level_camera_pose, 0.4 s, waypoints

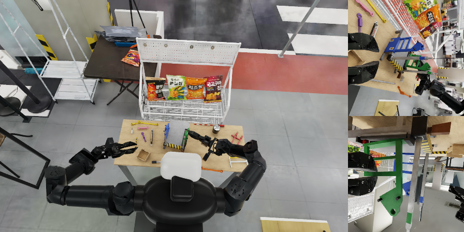R 137 1259 628, -87 -4 48, -3 -99 -13, 10. L -223 1217 498, 83 42 37, 41 0 -91, 24. Camera 1408, 2 85 52, 100 -3 0
R534815407413496548497401487010 L444804374583542537541500409024

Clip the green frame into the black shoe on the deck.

R534815408413497548498401489000
